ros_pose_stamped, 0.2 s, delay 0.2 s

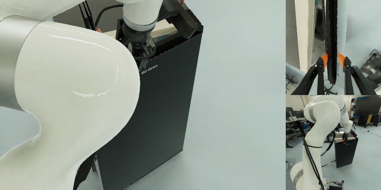R 634 -280 820, 29 12 -95, -88 -34 -31, 42. Camera -99 -153 1550, 63 -15 -76, -24 -97 0
pose: {position: {x: 0.6342, y: -0.2804, z: 0.8198}, orientation: {x: -0.815, y: 0.557, z: -0.087, w: 0.133}}
gripper: {position: 0.0424}

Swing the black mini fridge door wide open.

pose: {position: {x: 0.5837, y: -0.3113, z: 0.8265}, orientation: {x: -0.873, y: 0.479, z: -0.045, w: 0.086}}
gripper: {position: 0.0408}
